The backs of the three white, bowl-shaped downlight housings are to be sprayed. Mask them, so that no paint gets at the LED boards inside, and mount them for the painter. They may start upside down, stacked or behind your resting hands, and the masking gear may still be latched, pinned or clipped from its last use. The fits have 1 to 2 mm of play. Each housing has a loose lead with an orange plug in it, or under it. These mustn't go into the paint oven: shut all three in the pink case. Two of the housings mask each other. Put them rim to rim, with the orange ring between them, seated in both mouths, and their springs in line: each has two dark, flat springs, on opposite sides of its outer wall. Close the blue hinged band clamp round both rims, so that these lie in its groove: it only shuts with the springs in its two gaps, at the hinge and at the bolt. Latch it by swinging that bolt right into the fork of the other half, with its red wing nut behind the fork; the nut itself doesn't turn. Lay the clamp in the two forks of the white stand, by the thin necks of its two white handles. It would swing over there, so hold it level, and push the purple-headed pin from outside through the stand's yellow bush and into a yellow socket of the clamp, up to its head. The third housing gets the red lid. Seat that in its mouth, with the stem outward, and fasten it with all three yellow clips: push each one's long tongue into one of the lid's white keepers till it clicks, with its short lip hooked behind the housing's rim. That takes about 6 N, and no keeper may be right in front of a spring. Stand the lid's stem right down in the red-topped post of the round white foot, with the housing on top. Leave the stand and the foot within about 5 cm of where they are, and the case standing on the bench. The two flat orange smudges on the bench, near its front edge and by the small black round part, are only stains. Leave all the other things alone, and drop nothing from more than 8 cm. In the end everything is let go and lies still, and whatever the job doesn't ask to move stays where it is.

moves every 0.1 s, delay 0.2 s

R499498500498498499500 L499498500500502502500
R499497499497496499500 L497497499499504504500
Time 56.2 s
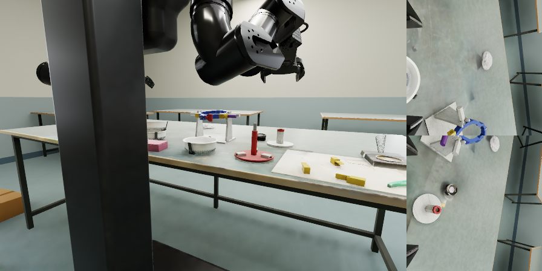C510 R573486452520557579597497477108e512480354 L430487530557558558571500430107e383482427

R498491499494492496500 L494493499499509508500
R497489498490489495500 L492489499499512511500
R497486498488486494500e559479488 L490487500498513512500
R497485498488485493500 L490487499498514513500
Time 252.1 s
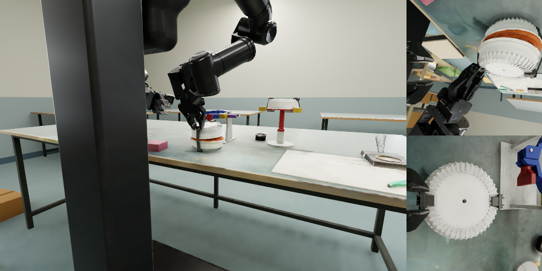C510 R495528450524588541586499450025e548442437 L462511463560537429533408481026e374430502

R503501504499500501490
R502500503e510500493
R502499504497501502490e513497492
R501501503495501503490
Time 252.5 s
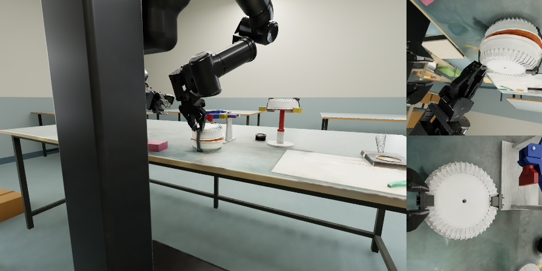C510 R495529452523589539587500450025e550441436 L462511463560537429533408481026e374430502

R501500503495501503490
R501500502496501503490
R501501501497500502490
hold
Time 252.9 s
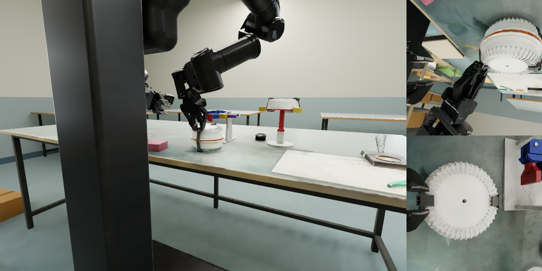C510 R495529452520592533586500449025e553439434 L462511463560537429533408481026e374430502

hold
hold
hold
hold
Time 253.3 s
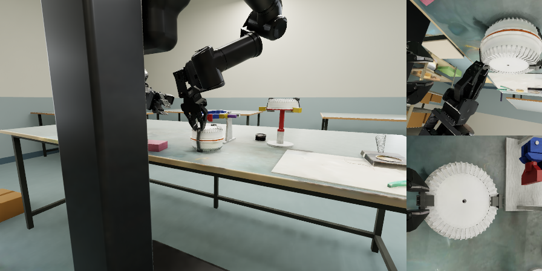C510 R495529452519593532586500450025e554438434 L462511463560537429533408481026e374430502

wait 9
R500501499499501500514
R500501499499501500514
R500501499499500500512
hold
hold
hold
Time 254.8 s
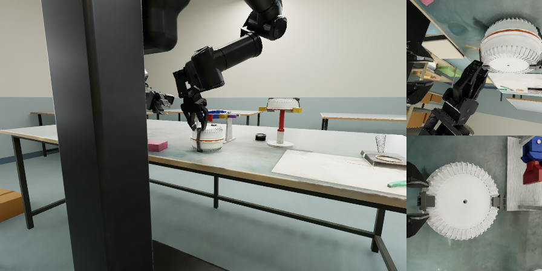C510 R495530452519593531586499450037e554438434 L462511463560537429533408481026e374430502

hold
R500495498 L501499504503501499518
R498490496 L503499508505502499518
R498481496500498501500 L508497518509505498513
R498475495500496501500 L511496526512508496500
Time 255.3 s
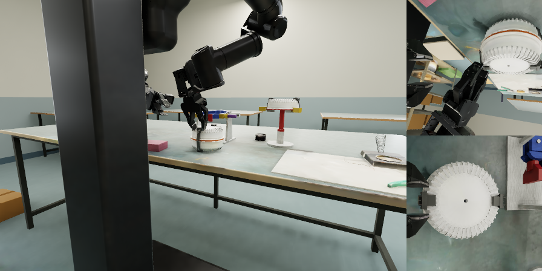C510 R495527451519593531586499450037e556436434 L462511465559540429532409475042e375429503

R506478504500491500495 L515494532515509495500
R512486511499486499495 L515494533516509496500
R521490518499484498500 L515494533516510496500
R522492520499482499500 L515494532515510495500
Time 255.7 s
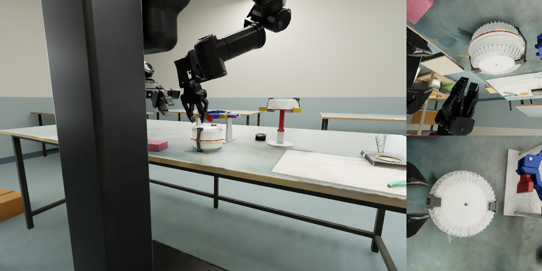C510 R496521452514594532592499461034e559427433 L466511474552550431524413456044e379426505

R525492522500483498500 L515494532515509495500
R526492523500483498500 L515494532515509495500
R525493523499482498500 L515494533515510495500
R526493524499482498500 L515494533516510495500
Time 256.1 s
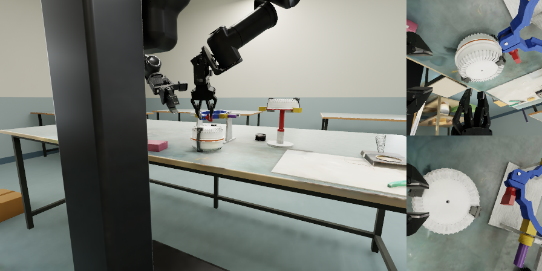C510 R504518459504595532600499491033e565408430 L472510488545562436509426434044e386422508

R525493524500482498500 L515494532516509496500
R525494523500483498500 L514494531515509496500
R525494522499482498500 L514494532515510495500
R525494522499482498500 L513495532515509495500
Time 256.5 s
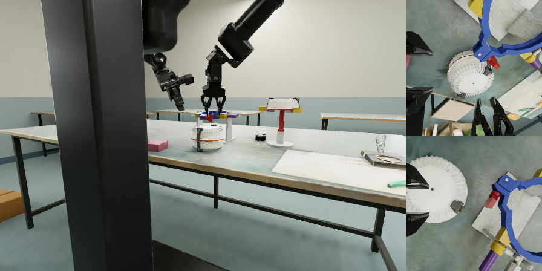C510 R512516466497595530599499514033e564396429 L476509499541572444497440420044e391419510

R525494523500482497500 L513496532515509496500
R524494522499482498500 L512497531515510496500
R523494521499482498500 L512497531515510496500
R524494522500482498500e497493501 L511497531515509496500
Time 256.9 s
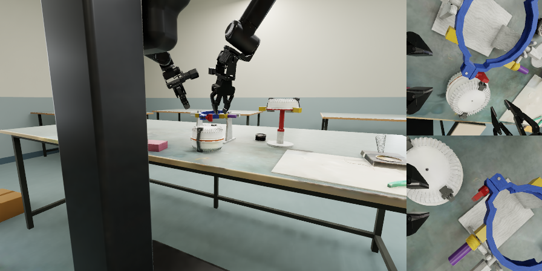C510 R521514475489596526590499544033e562388429 L482508513539581457479463410044e396416511

R523495521499481498500e498497501 L510498532515509496500
R523495522499482498500 L509499532514509496500
R521495521499483499500 L507501529513509497500
R519496517499486499500 L505501525512508497500
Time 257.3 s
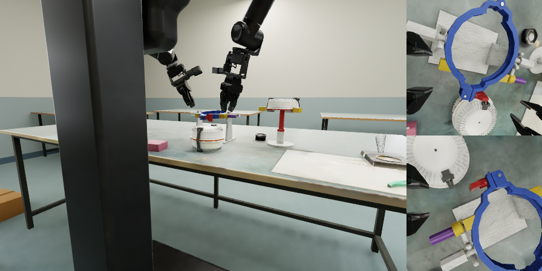C510 R528512482484597521577499564033e560386430 L486508525539586468466481408044e399415512

R516498514500490498500 L504501520509506498500
R512498511500491499500 L500503515508504498500
R510498509499491499500e503505499 L498504510507504498500
R509499508499493499500e504507499 L496505507505503499500
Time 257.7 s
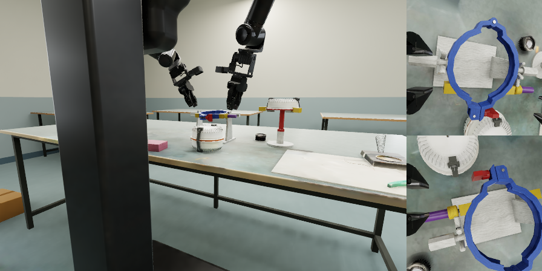C510 R534511487481597516564499577033e559386432 L488509533540589478457497410044e401415512

R505500507500495500500 L497504505504502499500
R504500505500496500500 L497504505504502499500
R504500503500496500500 L497503504503502500500
R504501503500496500500 L497503502502501500500
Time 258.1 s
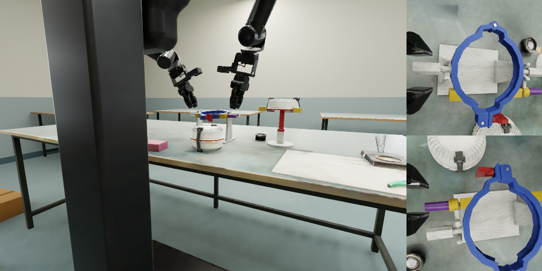C510 R537510490481597514557500582033e559387432 L487511535541590482453504412044e400415512

R504501502499497500500 L496503501502501499500
R504501502499497500500 L495504501503502499500
R504501502 L495504501
R503502501 L498502500
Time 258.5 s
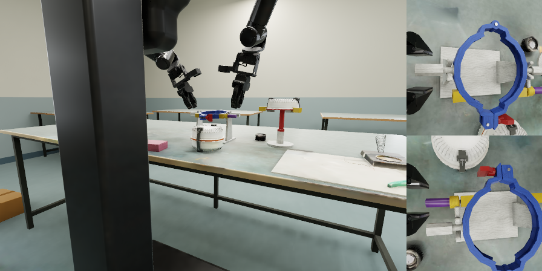C510 R538509491480597512553500585033e559387432 L486512536541590485451508413044e399416512

Re504504498
Re503504498
hold
hold
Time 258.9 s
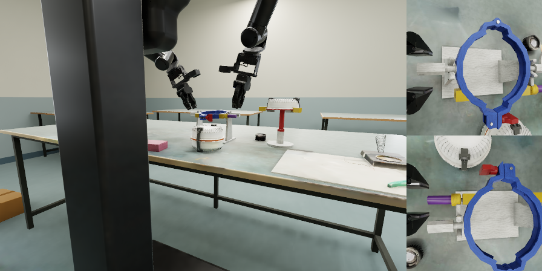C510 R539510492480597512553500585033e559388432 L486513536541590485450508414044e398416512

hold
R498503500500499500500 L500502500
R498506500 L502504500
R496512501 L505509500
R496515502 L507512499
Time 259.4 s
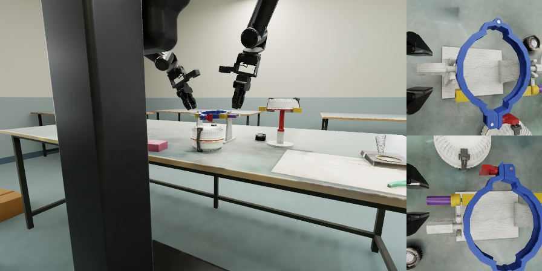C510 R539511492480597512552500585033e559390432 L486514536541590485451508413044e399417512

R496512501500499500500 L506510498
R497510502 L505508499
R498509502e503512500 L505506499
R497509501e504512499 L505506499500500499500
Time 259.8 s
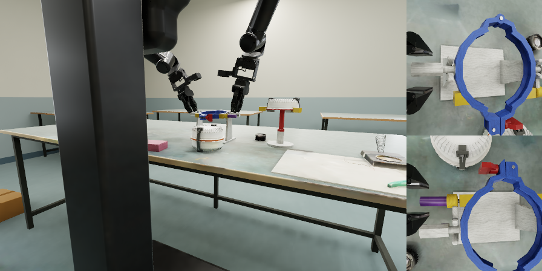C510 R538515492480597512552500586033e559393434 L488518535541590485451508413044e401419512

R497507501500499501500 L505505499
R498506501 L504504500
R499504501 L504503500
R498504500 L503502500
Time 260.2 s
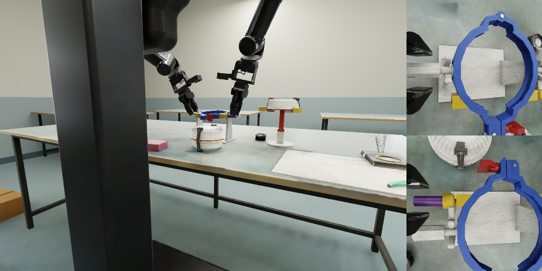C510 R537518493479597512551500586033e560396434 L489520535541590485451508413044e403420512

R498505501 L503503499
R499505501 L504503499
R499503501500500500467 L503501499500500499460
R500501501500500500467 L502499500500500499460
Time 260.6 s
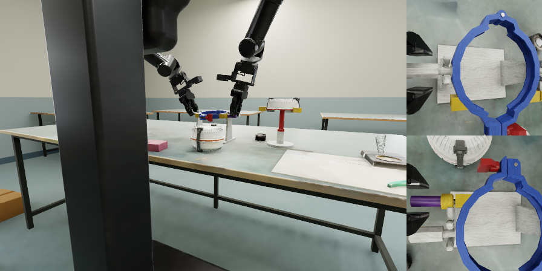C510 R537520493479597512551501586028e560397434 L490521535541590485451508413038e404421511

R500500501500500500478e503503498 L501499500500500500468
R499500500500500500485 L501499500500500500480
R499500500500500500485 L501499500500500500480
R499500500500499500485 L501499500500500500480
